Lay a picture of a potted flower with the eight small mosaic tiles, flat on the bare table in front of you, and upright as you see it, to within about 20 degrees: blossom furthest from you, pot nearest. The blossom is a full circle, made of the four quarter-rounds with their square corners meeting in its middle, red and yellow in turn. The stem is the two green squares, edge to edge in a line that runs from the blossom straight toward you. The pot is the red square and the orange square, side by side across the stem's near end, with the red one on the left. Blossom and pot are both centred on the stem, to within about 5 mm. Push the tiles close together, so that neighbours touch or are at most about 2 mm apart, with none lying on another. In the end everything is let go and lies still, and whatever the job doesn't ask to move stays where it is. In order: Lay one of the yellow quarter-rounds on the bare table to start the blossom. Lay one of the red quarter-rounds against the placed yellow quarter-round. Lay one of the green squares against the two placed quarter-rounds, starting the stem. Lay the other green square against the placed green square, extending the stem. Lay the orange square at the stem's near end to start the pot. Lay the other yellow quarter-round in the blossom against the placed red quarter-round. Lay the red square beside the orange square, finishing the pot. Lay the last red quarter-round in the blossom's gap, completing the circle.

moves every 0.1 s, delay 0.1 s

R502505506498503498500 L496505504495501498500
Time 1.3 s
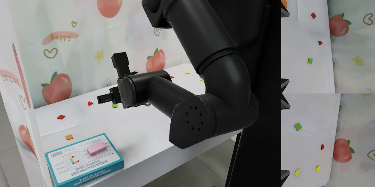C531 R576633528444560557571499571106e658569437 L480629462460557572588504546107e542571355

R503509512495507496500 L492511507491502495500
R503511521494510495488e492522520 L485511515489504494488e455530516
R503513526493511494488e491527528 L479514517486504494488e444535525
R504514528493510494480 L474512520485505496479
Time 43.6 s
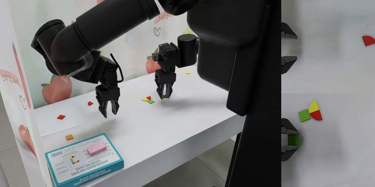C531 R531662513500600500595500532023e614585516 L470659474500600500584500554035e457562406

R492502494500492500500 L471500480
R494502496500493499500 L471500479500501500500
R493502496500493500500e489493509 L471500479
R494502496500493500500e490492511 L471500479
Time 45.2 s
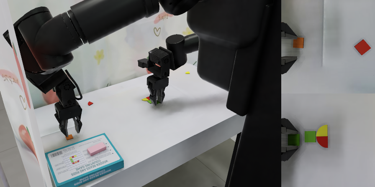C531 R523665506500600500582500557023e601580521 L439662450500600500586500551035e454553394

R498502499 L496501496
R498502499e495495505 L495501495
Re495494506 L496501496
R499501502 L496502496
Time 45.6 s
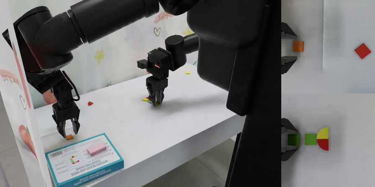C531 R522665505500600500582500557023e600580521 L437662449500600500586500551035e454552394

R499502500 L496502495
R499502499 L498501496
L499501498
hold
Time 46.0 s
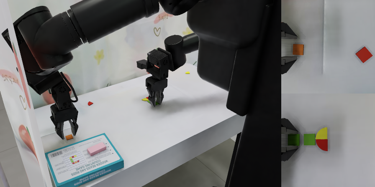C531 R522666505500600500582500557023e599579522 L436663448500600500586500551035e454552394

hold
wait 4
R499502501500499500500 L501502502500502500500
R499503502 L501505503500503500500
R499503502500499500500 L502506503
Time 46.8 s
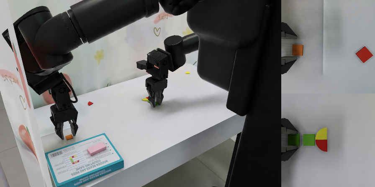C531 R522666506500600500582500558023e599579522 L436664449500600500587500549035e454553395

R499502502 L502505502500502500500
R498501503 L501505502
R497500503 L501506502500502500500
R498500502e495495505 L500504501
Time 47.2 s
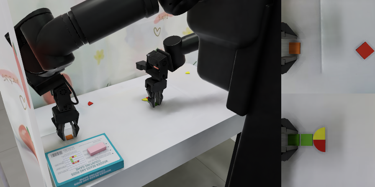C531 R521667506500600500581500558023e598579522 L437666449500600500589500546035e454554396

Re496495505
R501500502
hold
hold
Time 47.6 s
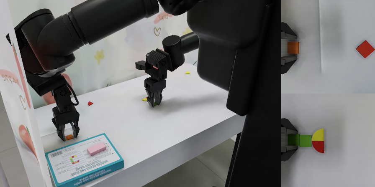C531 R520667506500600500581500558023e597578523 L437666449500600500589500546035e454554397

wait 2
L500501499
L501502499
L501502499
L501501499
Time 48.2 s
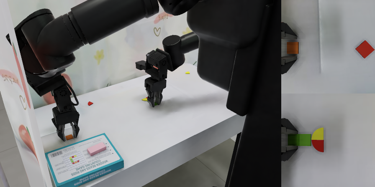C531 R521667507500600500581500558023e597578523 L437666449500600500589500546035e454554397

hold
hold
R500500500500499500514 L501501499500500500484
R500500500500499500513 L501501499500500500484
R499500500500500500510 L500500499500500500488
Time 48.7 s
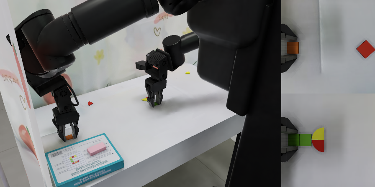C531 R521667506500600500581500559034e597578523 L437667449500600500589500546024e454554397

hold
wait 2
L500500500500500500506
R501497499 L500497500
R502494497 L500493500
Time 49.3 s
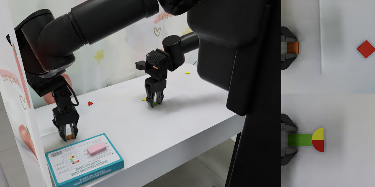C531 R521667506500600500581500559036e597578523 L437666449500600500589500546024e454554396

R502491497 L499490500
R502489498 L498489502
R502493499 L498493502
R501498500 L498496502
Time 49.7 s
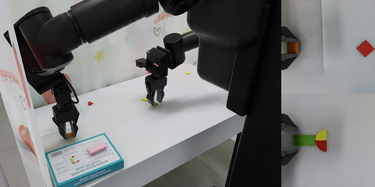C531 R521663506500600500581500559036e598577524 L437664449500600500589500546024e454553395

L499498501
L499498501
L499499501
L499499502
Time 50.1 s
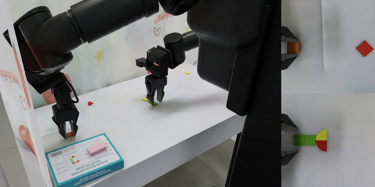C531 R521663506500600500581500559036e599577524 L437663449500600500589500546024e454553395

hold
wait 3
R504498505500505500500 L506497504
R507495512500510500500 L513494508
R512495519500513500500 L523494513500499500500
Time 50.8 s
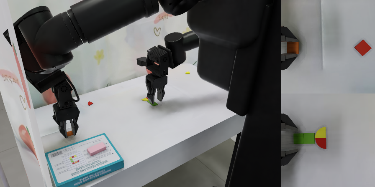C531 R523662508500600500585500553036e602577525 L439662451499600500589501546024e454553395

R514494523500515500500 L528495515
R516495526499516499500 L532496517501499499500
R516496526499517500500 L531497518
R516497527500517500500 L532498517500499499500
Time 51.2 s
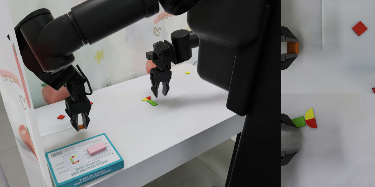C531 R528660519500600500595500531036e609577527 L450659457499600500588501548024e455555396

R517498525500516500500e518494506 L532498518
R516498526500516500500e516494507 L532499517500499500500
R516497528501516500500 L532499517e508516505
R515497528500516500500 L533500517501499499500e509517506
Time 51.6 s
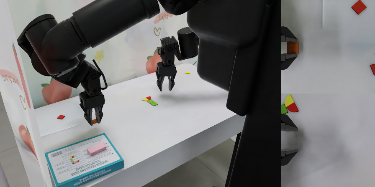C531 R535659530500600500600500508036e616575528 L462658465498600499587502550024e456559399

R516499526500516500500 L534501518
R516500527500516500500 L534501517
R516500526500516500500 L534500517500499499500
R515500527500517500500 L534502516
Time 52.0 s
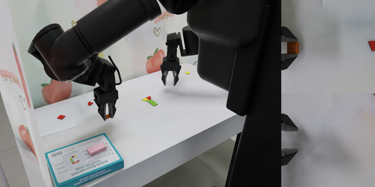C531 R541658541501600500599499484036e622574529 L475658472499600500585501552024e460565403

R516501527500517500500 L534503516500499499500
R516501528500517500500 L534502516
R516501528500517500500e506495504 L534502516500499499500
R516502528500516500500e505495504 L534503517
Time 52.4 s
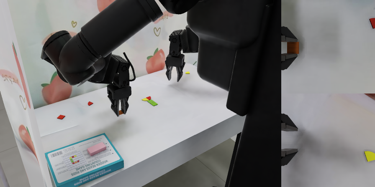C531 R548659552500600499592499460036e625574529 L486658479499600500584501554024e464570408

R516501530501516500500 L535503516500499499500
R515501529501517500500 L534504516
R516502527501516500500 L534505515
R516503527500516500500 L533505516499499499500
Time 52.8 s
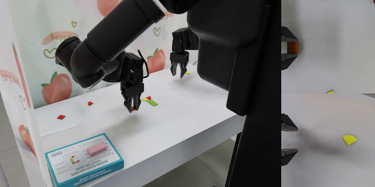C531 R554659563500600500580500440036e626573530 L499659487499600501584500555024e469576415

R516503528500517500500 L533505516
R515503527501517500500 L533505516500499499500
R513504525500516500500 L533506515500499500500
R511504521500516500500 L529506513
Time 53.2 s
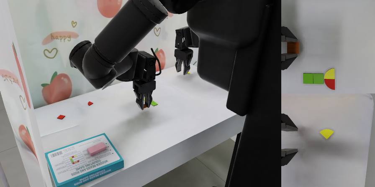C531 R561660574501600499563499423036e625573530 L511661494499600500582501557024e476580422

R509503520501517500500 L527505512500499499500
R506502516500517501500 L520505509
R505501513500516501500 L517505506
R503501512501516500500 L514504505e503499512
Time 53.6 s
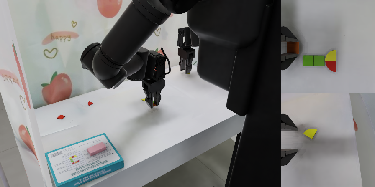C531 R565661580501600499542499409036e622574529 L519662498500600500582500558024e481583427

R502502511501517500500 L513504505e502497512
R502502510500516501500 L510503506
R503501509500515501500 L510503505
R501500507500510500500 L507502503
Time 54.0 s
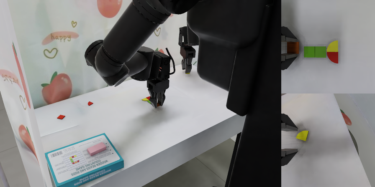C531 R567662584501600499520499402036e617575529 L524663500500600500582500558024e483583431

R499500505500508500500 L506502503
R500501506501508501500 L505503503e498496509
R501501506501509501500 L506503503e498495510
R501501504500507500500 L503502503
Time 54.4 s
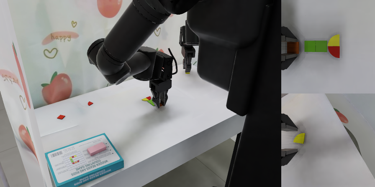C531 R568663586501600500508500400036e614575529 L526664501500600500582500558024e484582433

R500501504500507500500 L505502503
R500501506501508500500 L506503502
R500501505500506500500 L504503502
R499500502 L502502500e497496505
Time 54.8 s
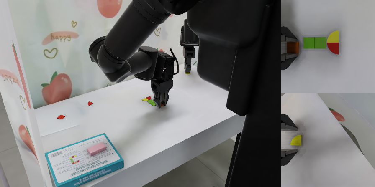C531 R569664587501600499498499400036e611575528 L527665503500600500582500558024e484582435

R499499502 Le496496504
R498500501
hold
R498499501
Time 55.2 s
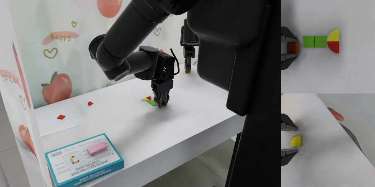C531 R569664588501600499498499400036e610575529 L528665503500600500582500558024e484581436

hold
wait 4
R500503499 L500502502500499500500
R500506499501501501500 L499503503
R499507498 L499503503
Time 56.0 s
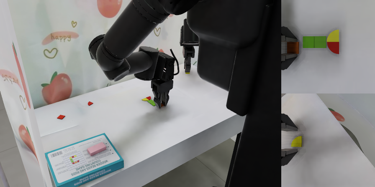C531 R568664588500600501497501400036e610575528 L527666503500600500581500558024e484581436

R500507496 L499502502
R500507497 L499501503
R501508497 L499500503e497494508
R501506498 L499500503e496493508
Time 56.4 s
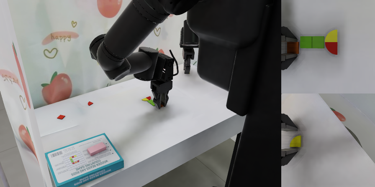C531 R568667588500600501497501400036e609576528 L527667503501600500581499559024e484581437

R501503498 L497499503
R501502499 L498499502
hold
hold
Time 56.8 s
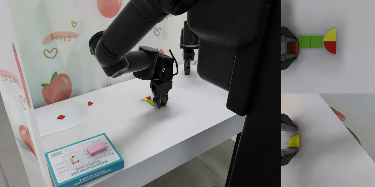C531 R568667588500600500497500400036e609576528 L527666504500600500581500558024e483579438

hold
hold
R500500499500501500483 L500500500500500500514
R500500499500501500483 L501500500500500500513
R500501499500500500488 L501500500500500500509
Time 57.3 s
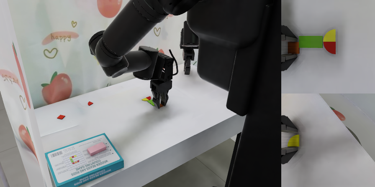C531 R568667588500600500496500400023e609576528 L527666504500600500581500558034e483579438

hold
hold
hold
R500500499500500500507
R500497499 L501498498
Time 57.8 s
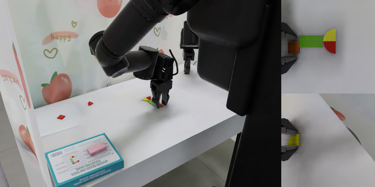C531 R568667587500600501496501400023e609576528 L527666504500600500581500558035e483579438

R501493500 L502495497
R502490501 L502492497
R502489502 L501489498
R501493502 L500492500
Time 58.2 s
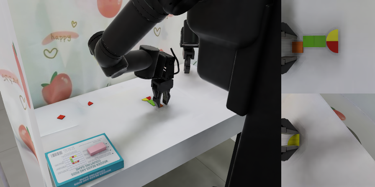C531 R568664587499600500496500400023e610576528 L528663503500600500581500558035e482579438

R501497502 L499497501e496496502
R501499502 L498499500
R501498502 L498499501
R501498502
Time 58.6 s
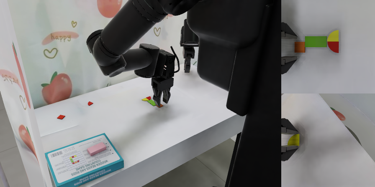C531 R568664587500600500496500400023e611576528 L528663503500600500581500558035e481578438

R500498501
hold
hold
hold
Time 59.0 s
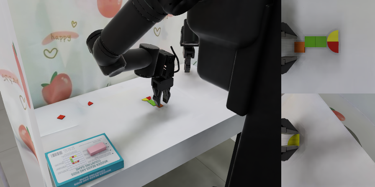C531 R568664587500600500496500400023e612576528 L528663503500600500581500558035e481578438

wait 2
R499499499500494500500 L496499499
R497497497500488500500 L493498498500501500500
R497497495500484500500 L491497498500503500500
R497499493500481499500 L491497499500503500500
R497500493500480499500 L488497498500503501500
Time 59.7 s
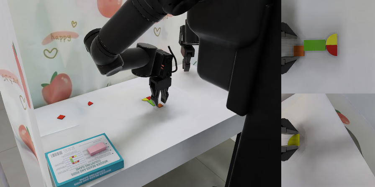C531 R566662586500600501519501402023e616575529 L524662502500600500583500556035e478576437

R496500493499480500500 L487497497500503501500e488489501
R496499492500480500500 L486498497500503500500e487488501
R495498491500480499500 L483497498500504501500
R493499489500480499500 L483497497500503501500
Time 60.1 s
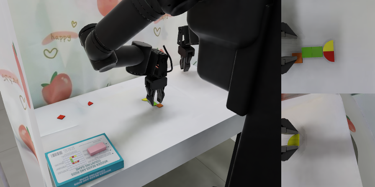C531 R564661583500600500547500412023e621573530 L519661501500600500585500552035e474573437

R492498491500480500500 L484498496500503500500
R492497491500480500500 L484499496500503500500
R493497492500480500500 L484499496500503500500
R492498492500480500500 L484498496500503500500
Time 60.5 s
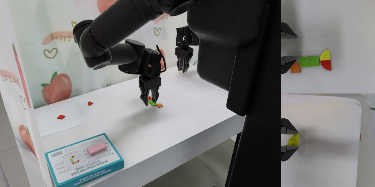C531 R560660579500600500571500429023e623571532 L513660500501600500588500548035e471570436

R492498492500481500500 L483499496500503501500
R491498492500480500500 L483499496500503501500
R491498492500480500500 L483499496500503501500
R492498493501481500500 L483499497500503501500
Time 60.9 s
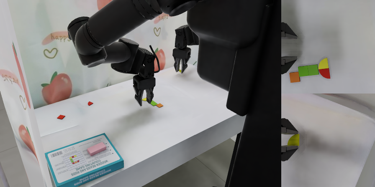C531 R556659575500600499588500453023e623569534 L507659498500600500590500544035e468568434

R492499493501481500500 L484499496500503500500
R492499493500480500500 L483499496500503500500
R491499493500480500500 L482499496500503501500
R490498493500481500500 L483499496500503501500
